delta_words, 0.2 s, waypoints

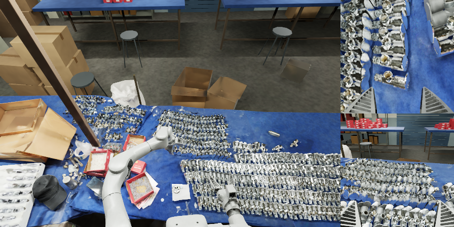R 271 1101 412, -6 36 93, 100 0 7, 119. L -12 1213 653, 12 97 20, -15 21 -97, 72. Camera 1301, -2 77 63, 100 3 0

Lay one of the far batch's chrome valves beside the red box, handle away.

L right 7 up 6 away 11 cw 2 tipleft 1 open 1
